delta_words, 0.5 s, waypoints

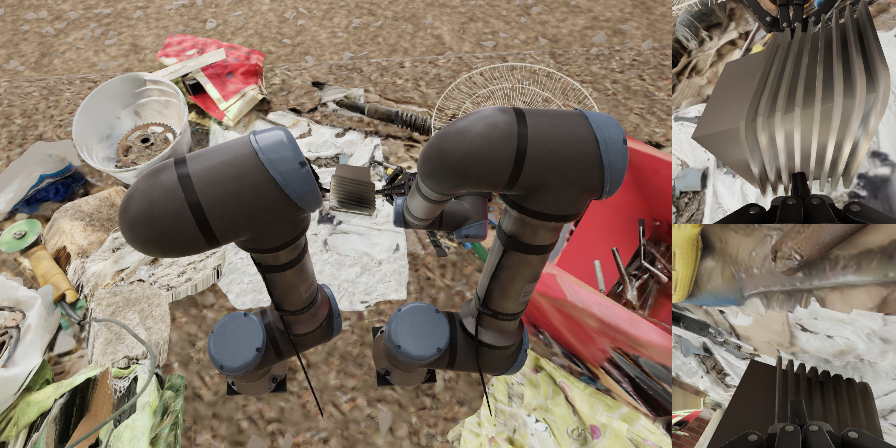R 103 920 629, -77 59 25, -4 34 -94, 0. L -50 910 631, 69 69 22, -4 34 -94, 0. Camera 984, -2 87 50, 100 2 0

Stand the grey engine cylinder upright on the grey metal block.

R left 25 up 45 away 5 tipnear 8 ccw 4 L left 15 up 40 near 5 tipnear 8 ccw 4 tipright 1 close 1
